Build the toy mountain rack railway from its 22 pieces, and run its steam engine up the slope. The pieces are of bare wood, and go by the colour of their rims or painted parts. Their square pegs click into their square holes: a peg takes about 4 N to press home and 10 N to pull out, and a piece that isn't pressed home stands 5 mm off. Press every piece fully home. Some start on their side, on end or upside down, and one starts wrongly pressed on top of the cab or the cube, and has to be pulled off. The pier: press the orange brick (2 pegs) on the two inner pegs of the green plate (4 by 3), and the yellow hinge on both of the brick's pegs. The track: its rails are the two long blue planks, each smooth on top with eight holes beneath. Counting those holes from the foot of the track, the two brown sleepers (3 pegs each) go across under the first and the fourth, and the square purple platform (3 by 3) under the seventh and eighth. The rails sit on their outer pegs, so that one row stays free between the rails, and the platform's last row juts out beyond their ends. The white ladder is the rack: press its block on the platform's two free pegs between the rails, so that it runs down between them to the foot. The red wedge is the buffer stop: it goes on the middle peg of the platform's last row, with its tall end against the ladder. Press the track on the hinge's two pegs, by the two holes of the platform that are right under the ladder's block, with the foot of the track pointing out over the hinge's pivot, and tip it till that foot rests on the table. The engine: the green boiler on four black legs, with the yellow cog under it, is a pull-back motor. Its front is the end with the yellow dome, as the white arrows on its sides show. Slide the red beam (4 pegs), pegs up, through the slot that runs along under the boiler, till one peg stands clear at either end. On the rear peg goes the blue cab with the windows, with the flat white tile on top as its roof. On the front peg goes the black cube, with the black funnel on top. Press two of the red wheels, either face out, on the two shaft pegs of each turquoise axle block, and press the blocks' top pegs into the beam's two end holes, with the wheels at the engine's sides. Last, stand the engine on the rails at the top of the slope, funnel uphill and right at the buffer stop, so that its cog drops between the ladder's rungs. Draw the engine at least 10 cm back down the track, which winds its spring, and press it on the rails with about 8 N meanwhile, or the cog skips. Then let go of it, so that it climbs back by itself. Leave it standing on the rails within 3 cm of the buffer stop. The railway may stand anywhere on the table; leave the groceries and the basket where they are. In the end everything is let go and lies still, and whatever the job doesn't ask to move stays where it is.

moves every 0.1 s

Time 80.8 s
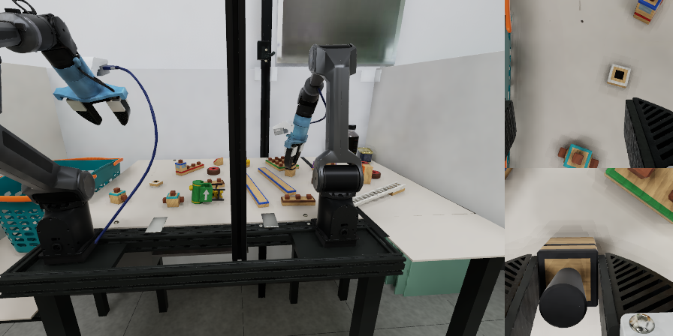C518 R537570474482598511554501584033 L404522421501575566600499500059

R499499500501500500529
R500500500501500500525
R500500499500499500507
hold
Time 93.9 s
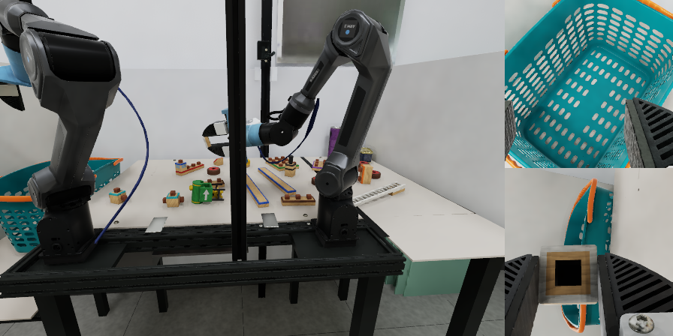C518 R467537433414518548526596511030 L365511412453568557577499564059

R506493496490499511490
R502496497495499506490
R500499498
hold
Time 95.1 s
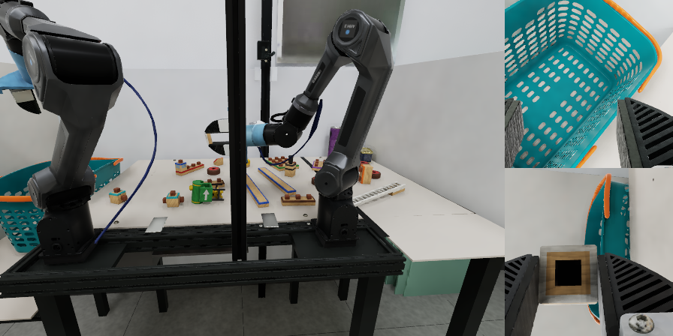C518 R468535432412513546516599503030 L371512415461566564568475568050

L534509509512496479500
L536510509512498478500
L539511510510500477500
L542511511509502477500
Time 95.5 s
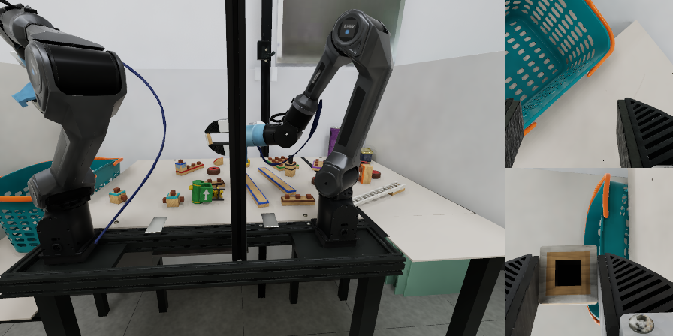C518 R468535432412513546516599503030 L381514419473564572558451565050

L543510510508502476500
L544512510507503476500
L544512509504505476500
L544511509503506475500
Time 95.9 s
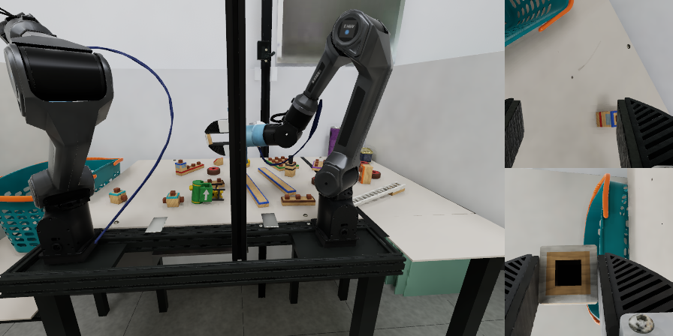C518 R468535432412513546516599503030 L394516423491562578544433559050

L544511508501507475500
L545512507499507475500
L544512506496508476500
L542512505494508476500
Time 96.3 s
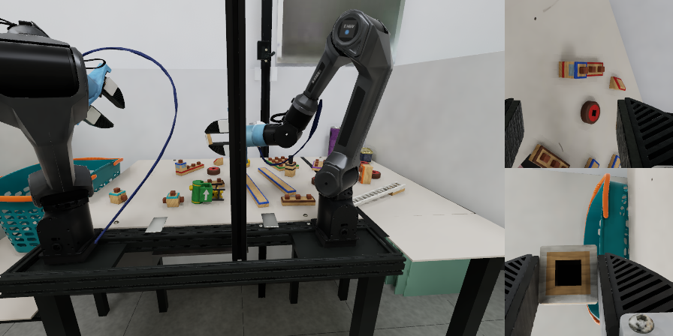C518 R468535432412513546516599503030 L405518426510561579532423556050

L540511504493507476500
L540512503492508476500
L541512502490508477500
L540511501489508478500
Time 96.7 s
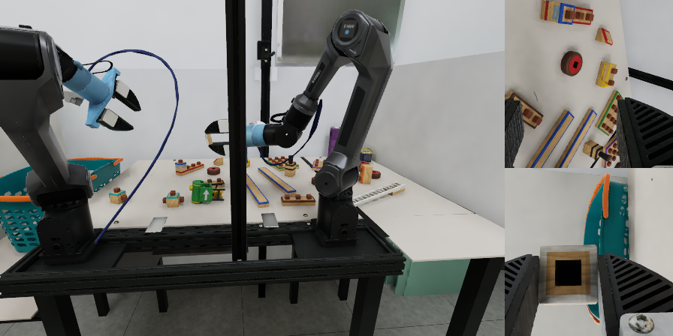C518 R468535432412513546516599503030 L418521428533561572515421560050

L539510500487507478500
L538510500486507479500
L538510498485507479500
L538509497485507480500
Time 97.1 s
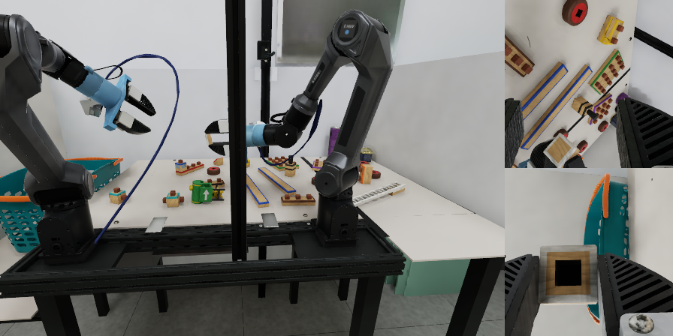C518 R468535432412513546516599503030 L429523430551561561501428570050

L537508496484506480500
L536507496483505481500
L535507495482505481500
L534506495482504482500
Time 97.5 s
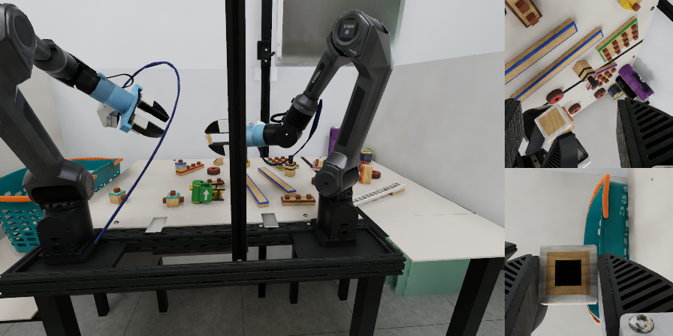C518 R468535432412513546516599503030 L439527431565559548490443582050

L533505495482504482500
L533503494482503483500
L531502494482503483500
L529501493481502484500
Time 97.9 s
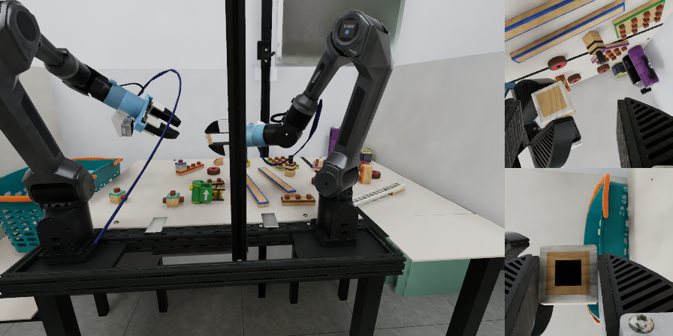C518 R468535432412513546516599503030 L448529431575554537482462591050

L527501493481501484500
L526500493480500484500
L524500492480499484500
L522500491480499485500
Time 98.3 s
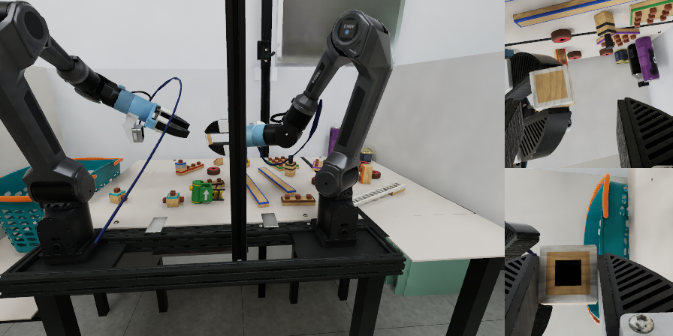C518 R468535432412513546516599503030 L454529432582548530475483595050

L516500490485500489500
L514502490490502493500
L513502491493503495500
L514503491494503496500
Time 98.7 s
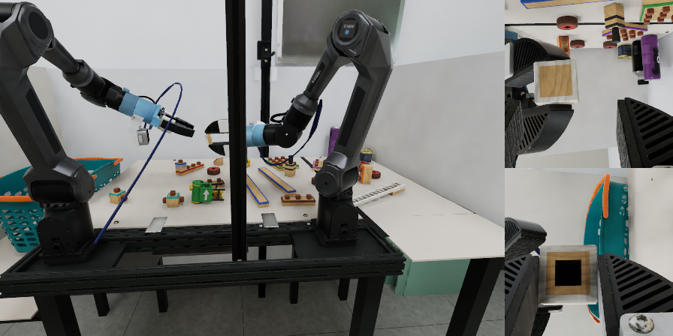C518 R468535432412513546516599503030 L458530432585545527473494596050

L514504492494503496500
L513504493495502496500
L511504494495502497500
L508503494496501498500
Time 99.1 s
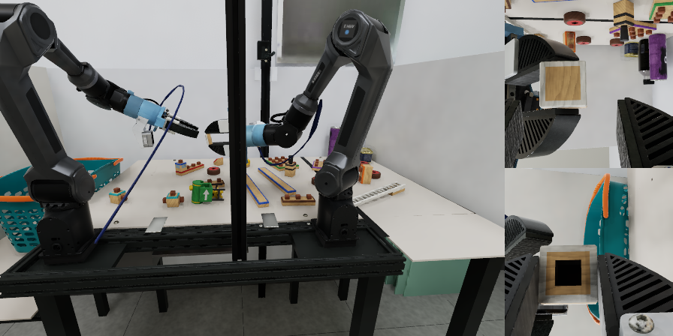C518 R468535432412513546516599503030 L461531431587544524474498597050

L506502494497501498500
L504501494498501499500
L504501494498502499500
L504501494498502499500
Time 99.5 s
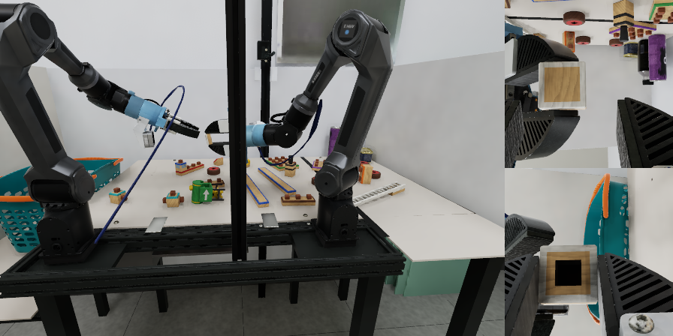C518 R468535432412513546516599503030 L461531432587544524474498596050

L504501493498502499500
L503501494
L502501495
L501500496
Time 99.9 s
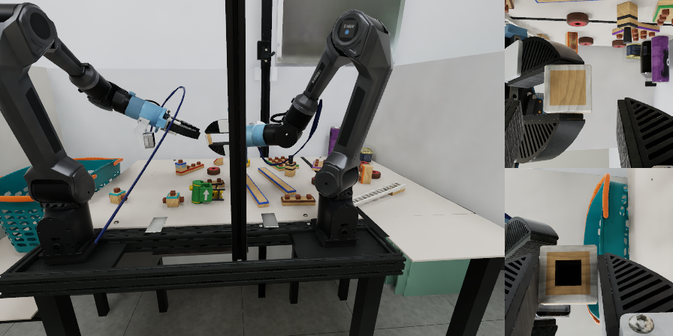C518 R468535432412513546516599503030 L461531431587544523474499597050

L501499497
L501499498
hold
hold
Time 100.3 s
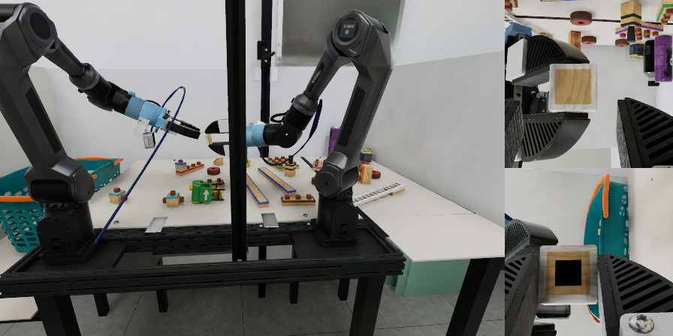C518 R468535432412513546516599503030 L462531430587544522475500597050

hold
L505503502
L510506503
L510507504
L507508506
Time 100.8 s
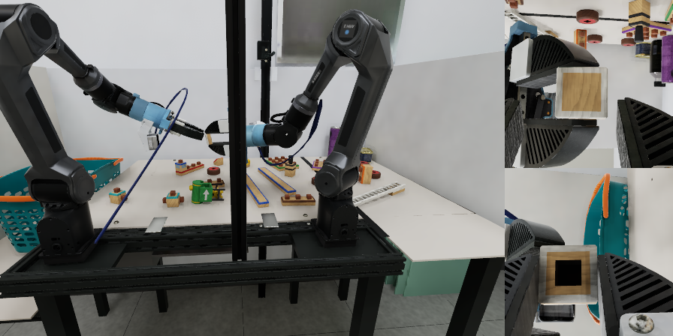C518 R468535432412513546516599503030 L465532429588543520477502597050

L506508507
L506508507
L506507507
L505507507
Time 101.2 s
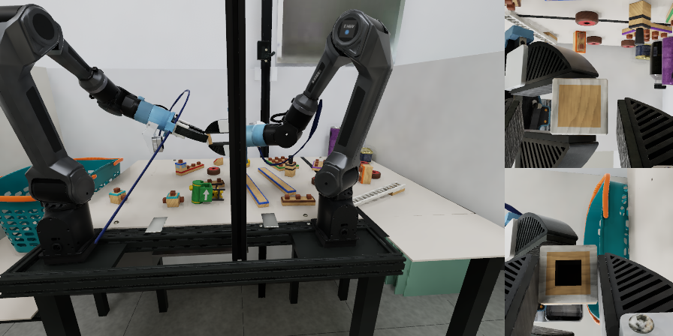C518 R468535432412513546516599503030 L468534430588543520476502597050

L505507506
L502505505
L500504505
L499503505
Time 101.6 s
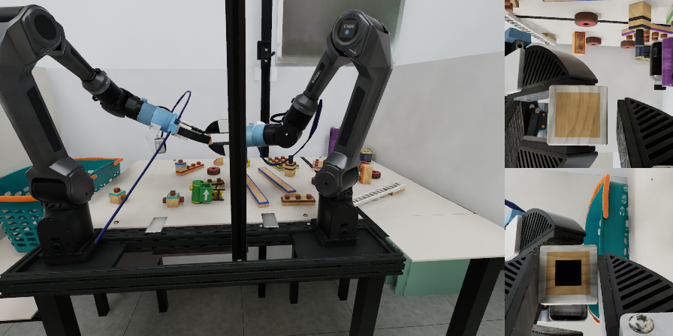C518 R468535432412513546516599503030 L469535431588543521476502597050

L499503504
L498502504
L498502504
L499502503
L499501502
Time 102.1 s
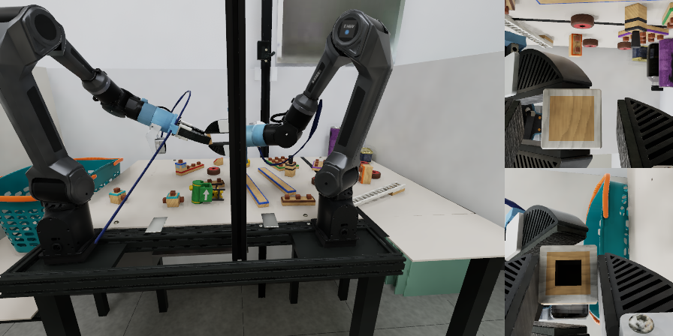C518 R468535432412513546516599503030 L469535431587543522475501597050

hold
hold
hold
L500500500499500499460
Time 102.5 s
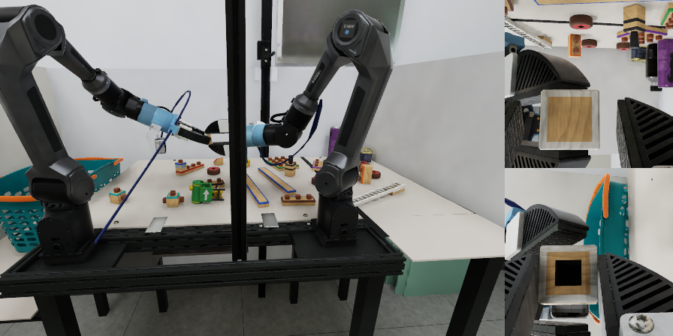C518 R468535432412513546516599503030 L469536432587544522475501597043

L500500500499500499460
L500500500500500500464
L500499500500500500470
L500500500500500500470
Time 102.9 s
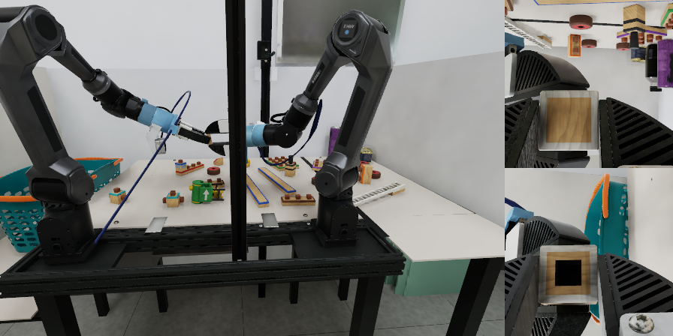C518 R468535432412513546516599503030 L469536432587544522475501597030

L500500500500500500470
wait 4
R500499500500500500517
R500499500500500500517
R500500500500500500515
hold
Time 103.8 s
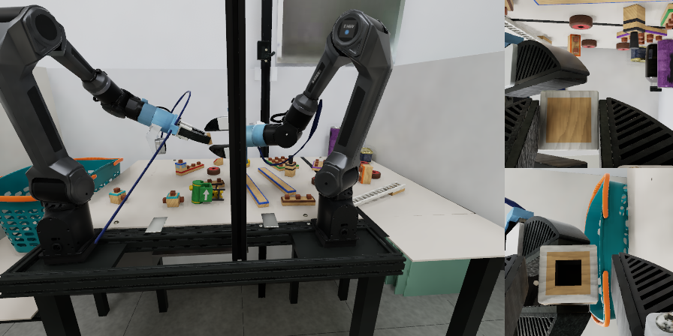C518 R468535432412513546516599502046 L469536432587544522475501597030

hold
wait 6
R509499495
R518499490
R526498487
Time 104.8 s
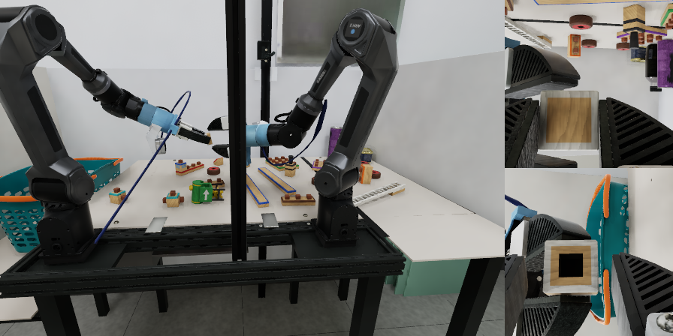C518 R472534431412512547515599503046 L469536432587544522475501597030

R528498486500501499500
R522500490505501493500 L498502503505502503490
R515501495510502487500 L496504506510504506490
R512502500514503484500 L495505508516506509490
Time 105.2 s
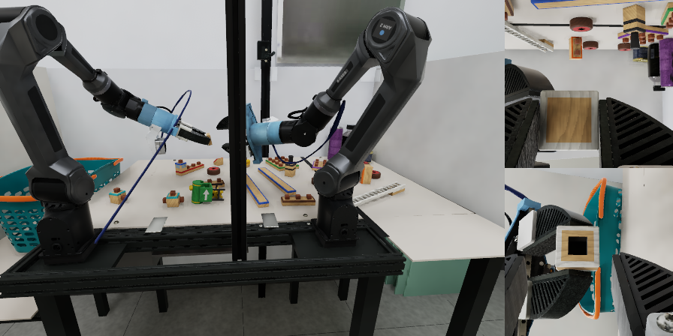C518 R478533428413514548520598508046 L469536432587544522477498597030

R513502503516504482500 L494505510519508511490
R514499505516504482500 L493505511520508512490
R516496506516504482500 L493505511520509512490
R518494506515505482500 L492505512520509513490
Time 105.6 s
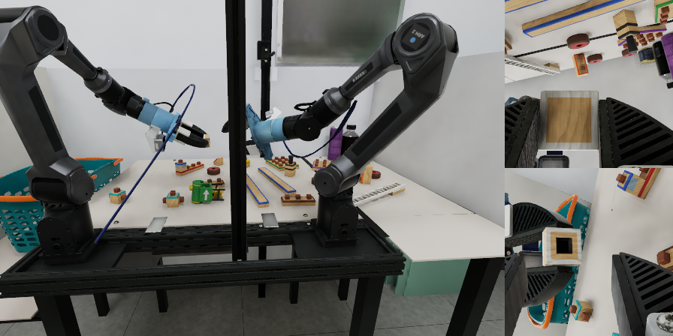C518 R483534429419522554540589523046 L467538434584549524487476596030

R520494506515505481500 L491505513520509513490
R523494506514505481500 L490506515520509513490
R525493506513505480500 L489507516520509514490
R528492505512505480500 L488507518520509514490
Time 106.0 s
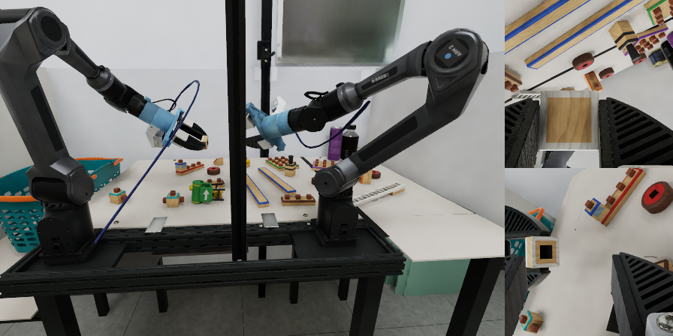C518 R492532431429530563561572534046 L464540438579556526504454589030

R529492505511504479500 L488507518520509514490
R532493505509504478500 L487507519519509514490
R533493505508504476500 L487508520519509514490
R534492504505504476500 L486508521519509515490
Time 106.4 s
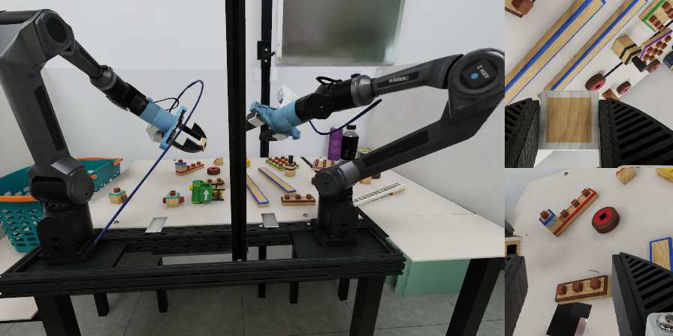C518 R503530433441540570578550537046 L461543443574561528520440577030

R534492503502504476500 L484508521519510515490
R534492501499503477500 L484507522519510515490
R533494501497503476500 L483507523519510515490
R532495500494502476500 L483508523518510516490
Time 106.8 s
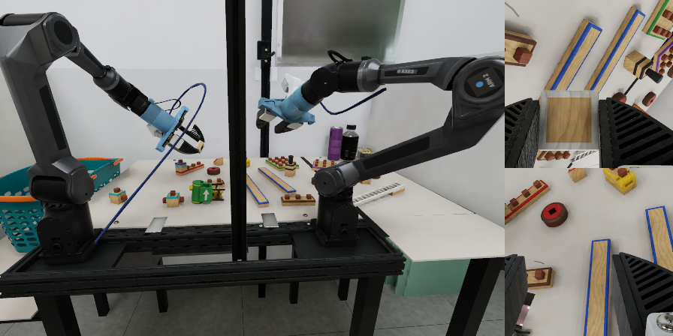C518 R512527433453551572588531535046 L458545447569565531536432564030

R530495499492501477500 L482508523518510516490
R528497499490500478500 L482508524517511516490
R525498498488500479500 L482507524517511516490
R525498498487501481500 L482507524517511516490
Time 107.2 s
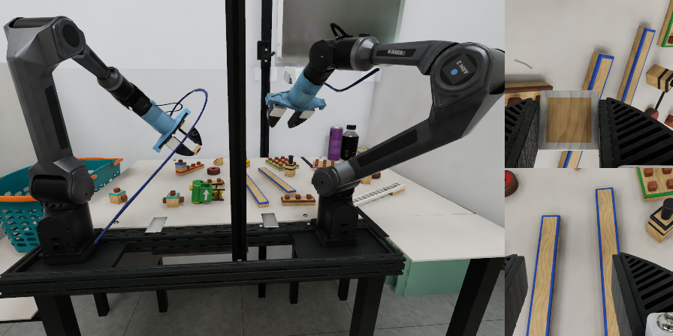C518 R523525433471569567595509531046 L453549454562571534556430544030

R526497497487502484500 L482507523517511517490
R533494498493508491500 L482506523517512516490
R538492497499514497500 L482506523516512516490
R527494497501512500500 L486503518512508512490
